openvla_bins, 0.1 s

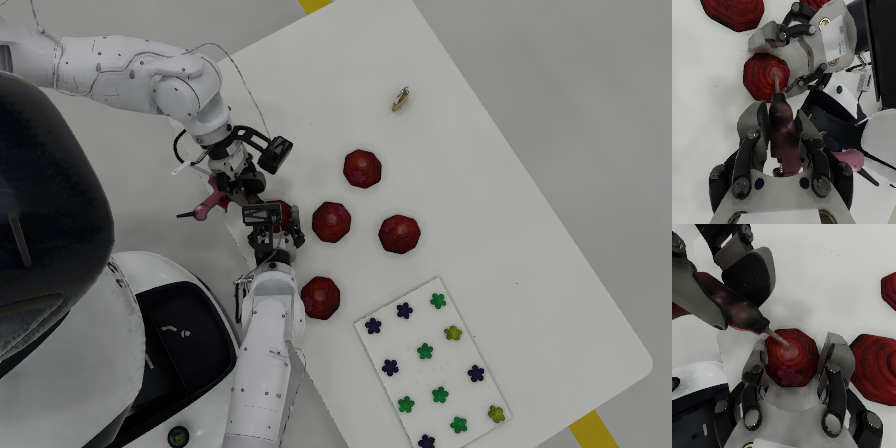R -117 -21 1107, -4 -75 66, 100 -5 1, 68. L -167 -52 1064, 31 71 63, -37 70 -61, 37. Camera 1107, 0 -20 -98

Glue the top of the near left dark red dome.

128 128 128 128 128 128 113 128 128 130 128 128 128 29
